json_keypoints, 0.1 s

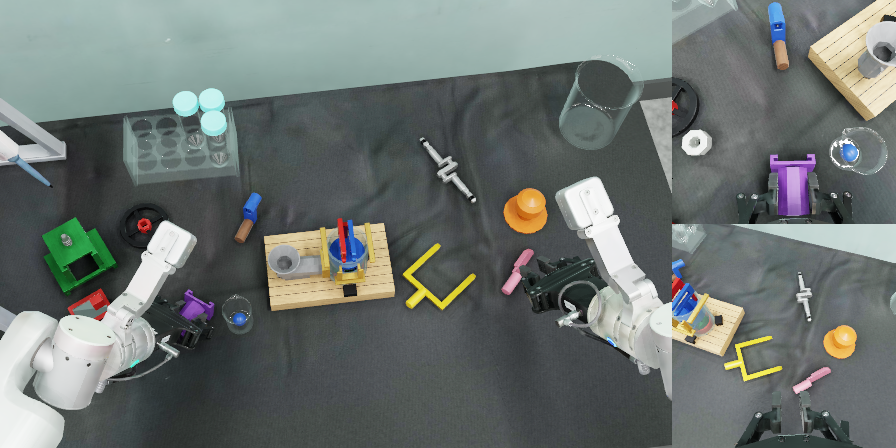R 444 -209 173, 66 26 -71, 37 -93 0, 17. L 487 225 29, 47 -34 -81, -59 -81 0, 27. Camera 86 69 1083, 44 -5 -90, -11 -99 0
{"right": {"points": [365.3, -240.5, 257.3, 437.3, -191.8, 172.5, 451.2, -226.5, 172.6]}, "left": {"points": [430.4, 266.5, 126.3, 473.0, 206.2, 28.8, 500.8, 244.4, 28.8]}}

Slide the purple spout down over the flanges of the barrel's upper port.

{"right": {"points": [365.5, -240.5, 257.4, 437.5, -191.8, 172.6, 451.4, -226.5, 172.7]}, "left": {"points": [430.7, 266.0, 127.3, 481.4, 216.6, 29.9, 493.2, 232.8, 29.9]}}
